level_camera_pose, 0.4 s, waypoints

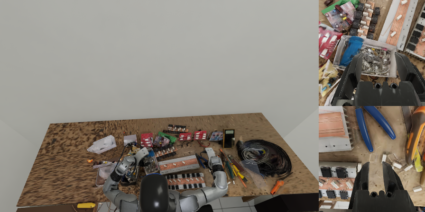R 325 1070 393, -3 98 21, 100 1 10, 22. L -97 979 410, 64 67 37, 52 -2 -85, 54. Camera 1134, -1 74 68, 100 2 0
R581768348497598521600501510022 L476745353564567537552498415054

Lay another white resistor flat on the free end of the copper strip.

R588770346500599516600500497023 L476745353564567537552498415055
